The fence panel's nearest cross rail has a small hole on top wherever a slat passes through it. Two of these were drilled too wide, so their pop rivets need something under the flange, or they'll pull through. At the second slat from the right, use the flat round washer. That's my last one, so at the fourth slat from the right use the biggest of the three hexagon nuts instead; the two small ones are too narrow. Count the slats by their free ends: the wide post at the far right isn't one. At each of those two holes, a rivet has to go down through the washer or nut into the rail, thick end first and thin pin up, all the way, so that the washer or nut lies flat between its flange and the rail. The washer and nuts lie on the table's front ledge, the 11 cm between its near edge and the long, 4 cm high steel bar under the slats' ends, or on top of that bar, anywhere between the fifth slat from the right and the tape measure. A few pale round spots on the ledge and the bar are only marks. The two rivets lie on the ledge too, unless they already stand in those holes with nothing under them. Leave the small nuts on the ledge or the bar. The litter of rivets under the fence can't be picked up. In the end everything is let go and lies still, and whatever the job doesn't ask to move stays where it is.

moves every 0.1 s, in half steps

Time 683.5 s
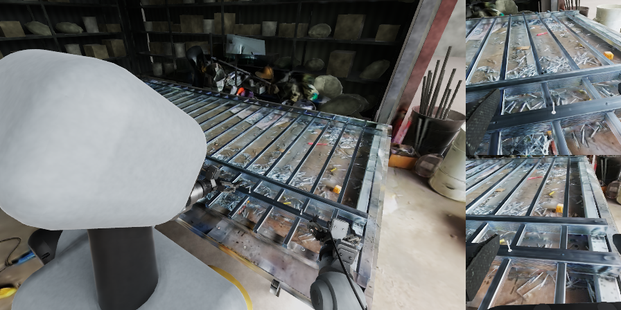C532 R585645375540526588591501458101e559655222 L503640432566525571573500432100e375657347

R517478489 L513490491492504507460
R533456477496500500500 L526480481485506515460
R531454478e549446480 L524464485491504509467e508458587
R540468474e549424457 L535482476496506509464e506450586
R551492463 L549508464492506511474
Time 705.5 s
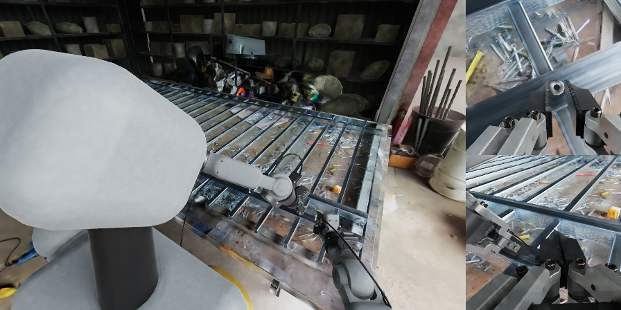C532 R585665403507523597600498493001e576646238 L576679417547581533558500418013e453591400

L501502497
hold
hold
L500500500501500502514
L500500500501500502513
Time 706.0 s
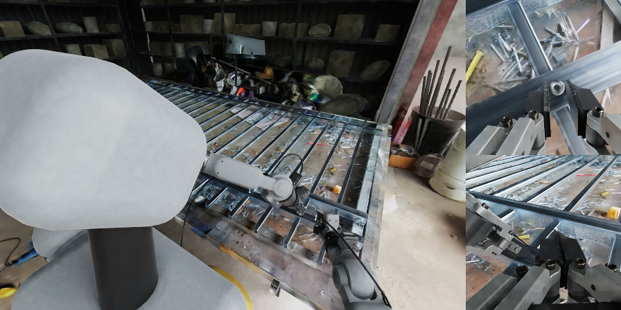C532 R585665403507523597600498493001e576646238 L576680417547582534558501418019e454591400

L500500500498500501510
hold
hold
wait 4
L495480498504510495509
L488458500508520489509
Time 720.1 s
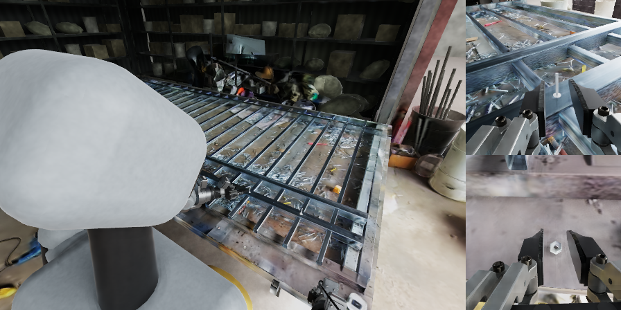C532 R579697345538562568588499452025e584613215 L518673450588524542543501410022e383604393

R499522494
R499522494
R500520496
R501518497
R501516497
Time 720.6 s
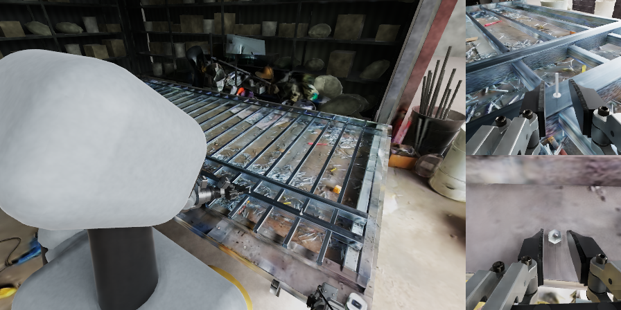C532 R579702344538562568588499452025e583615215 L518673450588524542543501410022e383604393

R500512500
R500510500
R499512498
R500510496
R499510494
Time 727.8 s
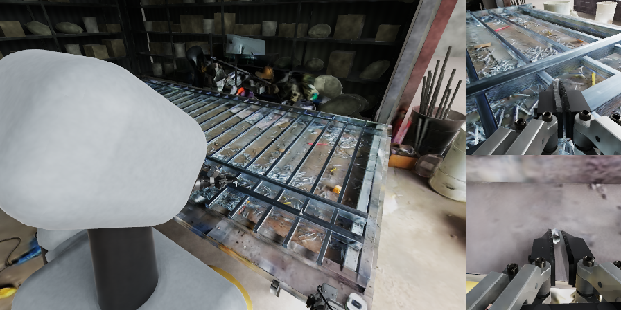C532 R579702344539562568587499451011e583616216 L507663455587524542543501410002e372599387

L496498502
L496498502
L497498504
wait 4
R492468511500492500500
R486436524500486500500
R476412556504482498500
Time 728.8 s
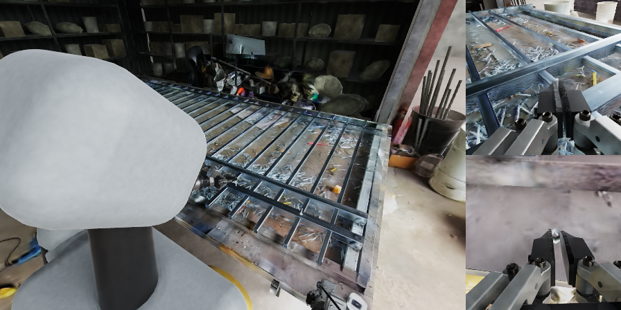C532 R576697346533564569590499457011e584613216 L507663456587524542543501410002e372599387

R464410581505480497500
R462428585506484499500
R469442576506490499500
R471454568505492497500
R486466546505494497500
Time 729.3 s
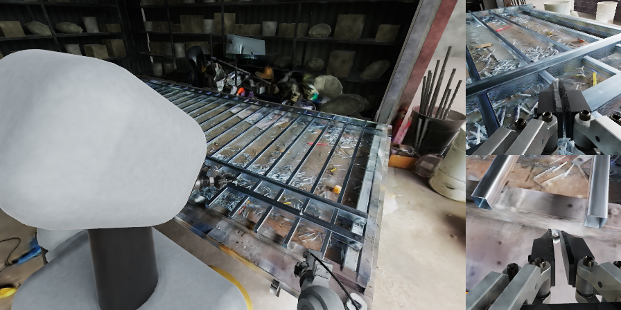C532 R566685362525564573595499468011e585623224 L507663456587524542543501410002e372599387

R486470546504494500500
R479470557504494498500
R472462570505492497500
R485474544
R485478544502496499500
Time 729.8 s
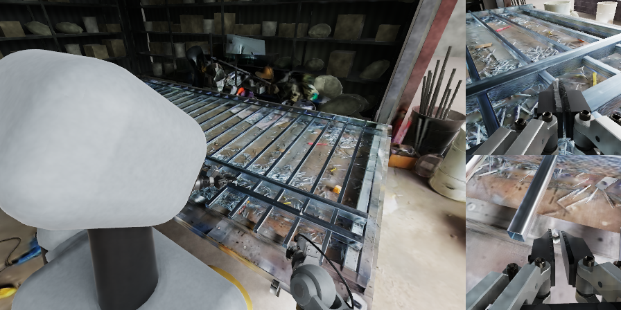C532 R560681374521563575597499474011e585632234 L507662456587524542543501410002e372599387

R475478555502496499500
R468470570504494500500e513514577
R485480543e521486550
R488478545503496496500
R476480556502494499500
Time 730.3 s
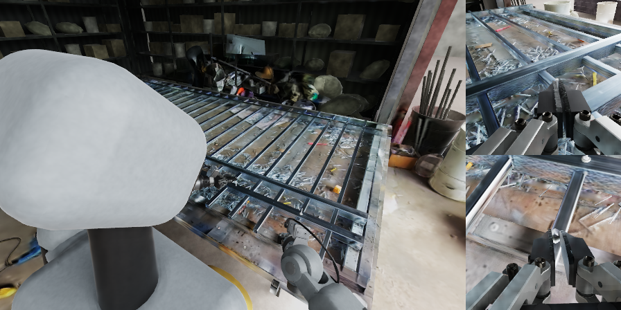C532 R553677386517564575598499479011e586635249 L507662456587524542543501410002e372599387

R467476568504492500500
R487482543e516480550
R485484543501498497500e519468556
R481480556500496496500
R468476570504492498500
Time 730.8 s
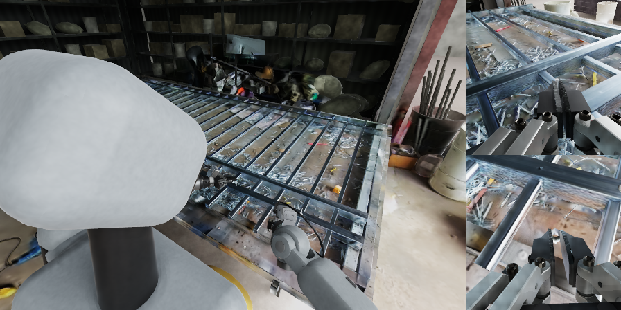C532 R545674399513563576599499485011e587634265 L507662456587524542543501410002e372599387

R487484543e507476546
R487486543502498499500e511466549
R479484557502494499500
R468480570504492498500
R487486543
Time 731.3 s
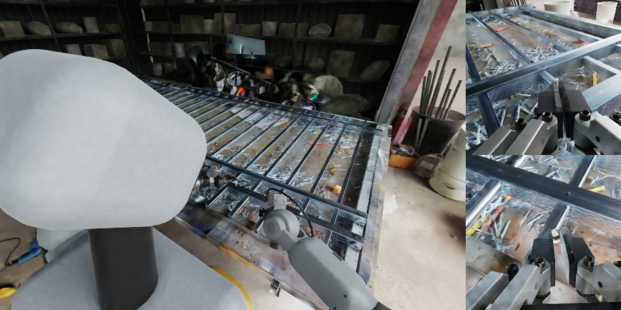C532 R539672411509563577599499490011e587631279 L507662456587524542543501410002e372599387

R483488544502496499500e506462549
R476488556502494499500e504452562
R470480571504492498500
R486488546
R487494543502496499500e495468541
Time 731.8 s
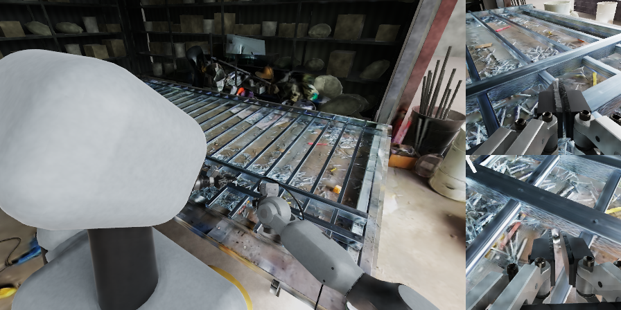C532 R532671422504563577600500495011e585625291 L507662456587524542543501410002e372599387

R476496556502494499500e491460555
R470490571503492496500
R486492546
R490500540502494499500
R485508543502492499500e490470535
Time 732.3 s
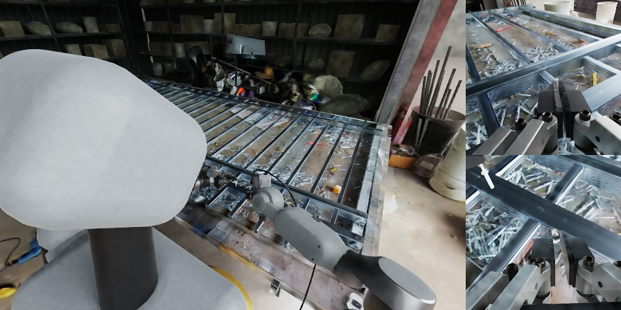C532 R525672434498564577600499503011e582620302 L507662456587524542543501410002e372599387

R485508544502494499500e489464538
R493502538504496498500
R495506528504496498500
R495510521502496499500
R497508515502496499500e499478514
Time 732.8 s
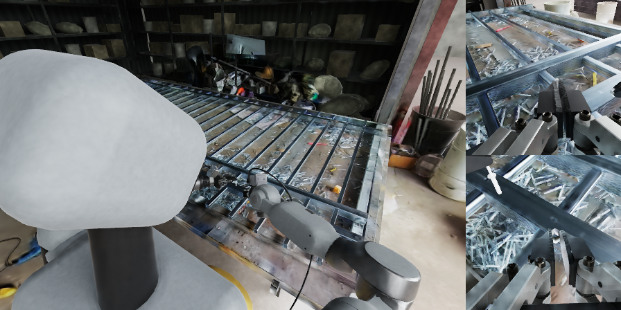C532 R522676440495564577600499507011e579617308 L507662456587524542543501410002e372599387

R500506513e500474513
R502502512504498498500
R500502509502496499500
R500504509
R502504508
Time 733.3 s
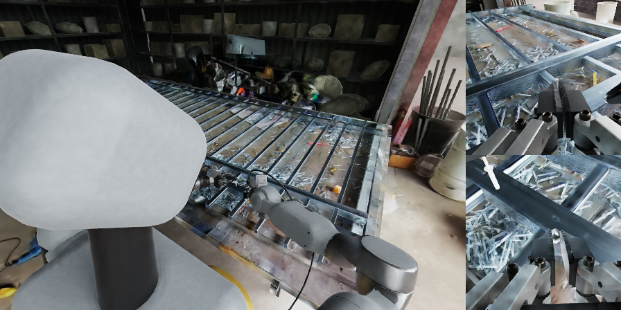C532 R521679442493564577600499510011e579614310 L507662456587524542543501410002e372599387

R501500506
R500498504e501488502
R500494504e502488504
R500490504
R501490506
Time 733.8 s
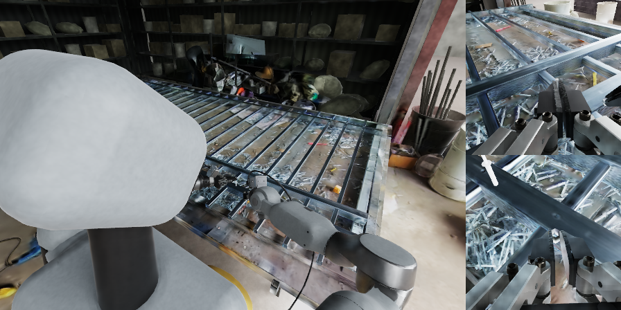C532 R521680442493564577599499510011e579613310 L507662456587524542543501410002e372599387

R500490504
R500492504
R499494503
R501496502
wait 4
R500502512
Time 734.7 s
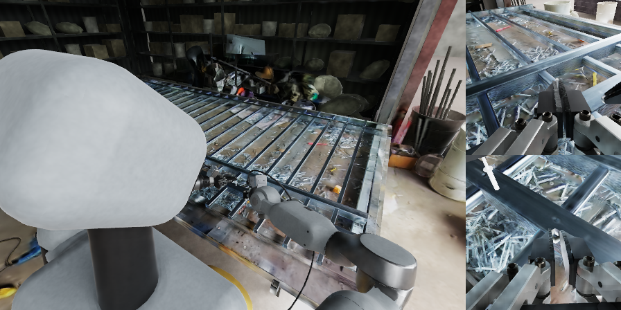C532 R521679443493563577599498510011e579612311 L507662456587524542543501410002e372599387

R501504522
R502504520
R504506516
R502508517
R501508515
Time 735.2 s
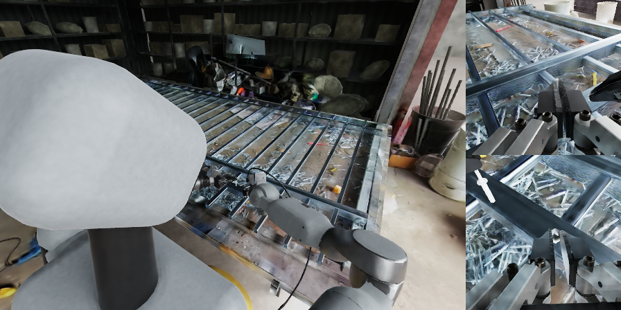C532 R521680447493563578599499510011e577613313 L507662456587524542543501410002e372599387

R503508510
R502512508e494490510
R500514509e492492511
R501512506
R502510504
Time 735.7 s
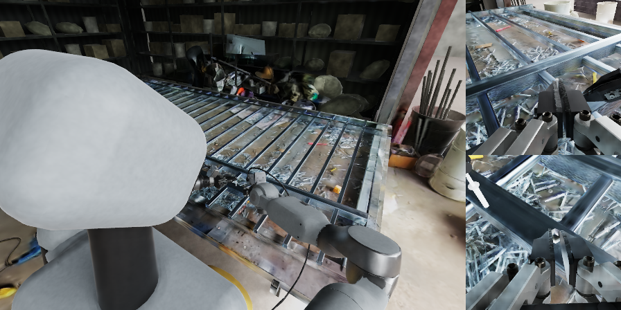C532 R521681450493563578600499510011e575612316 L507662456587524542543501410002e372599387

R501512502
R500512500
R499510498
R498508496
R498508496
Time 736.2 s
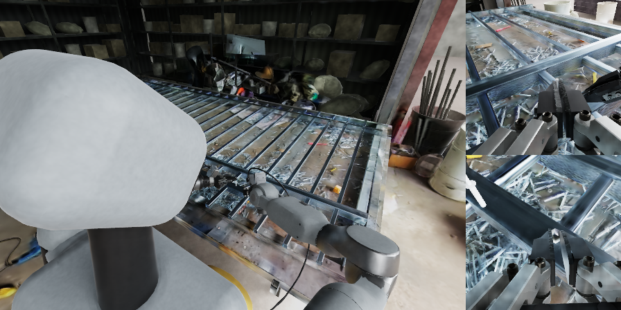C532 R522682450493563578600498510011e575612316 L507662456587524542543501410002e372599387

R499506498
hold
hold
hold
R500500500500498500516
R500500500500498500516
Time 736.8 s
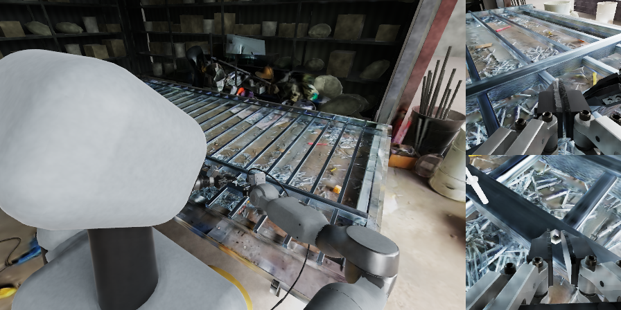C532 R521682450493563577599499511018e575612316 L507662456587524542543501410002e372599387

R503500501500500500513
hold
hold
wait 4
R504470491504494500509 L508474498498500505499
R510442481507486501509 L515448494496500509499
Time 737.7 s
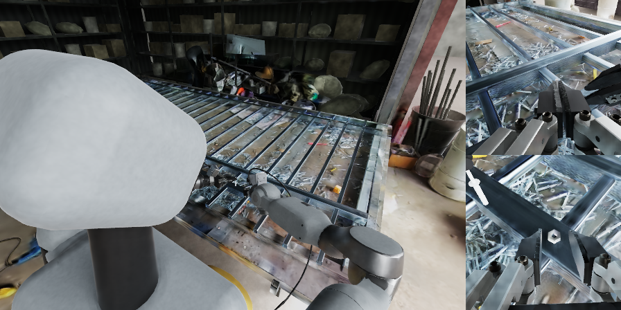C532 R522679449490562578599499514031e577611313 L507661456586528542543501410002e372598387

R519438464510482501511 L542450489498502508499
R522450452510482501507 L559480484496502509499
R518466449505486502500 L559500479494502510499
R518472445505486502500 L548508483496502509499
R519476439507484501500 L539522488496500509499
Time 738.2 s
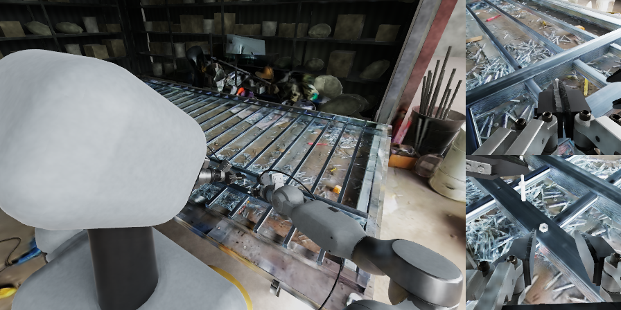C532 R528668437478556580596498527039e588604299 L518658453584537540543502410002e376597390

R527484440505486502500 L535528490495500507499
R510492465503492501500 L519518494
R508492473503494501500 L508516498e506512503
R506494469504490503500 L502520499499500503499
R517496468504492503500e515506460 L505520497
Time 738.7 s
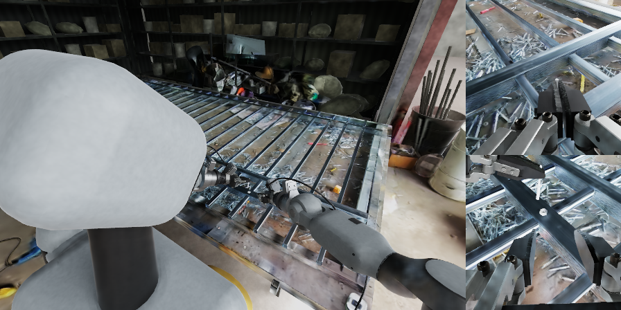C532 R533666428471552580594498535039e593602288 L522662452583540540543501410002e380599393

R511498474503494501500e510508467 L505516497497500504499
R503496480503494501500 L504514498
R501494486503494501500 L504510498
R501496490 L502508499
R501500490503496501500 L501510497
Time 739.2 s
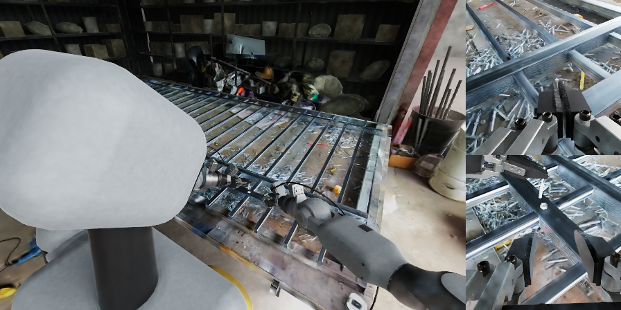C532 R535665424467551580592498539039e595602283 L523664452582541539543501410002e382599393

R500504488504494503500 L501512497
R506508485504492503500 L501516497
R506510485501492502500 L501516497499500503499
R505508493 L499512498
R502504499 L501506497
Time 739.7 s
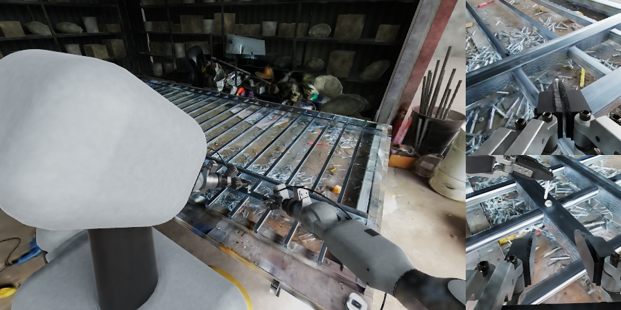C532 R536665421462549579590499544039e595603280 L523666452582541539543501410002e382600393

L500504500
L499504498
L499504498
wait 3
L504502500
L507502501499500503499
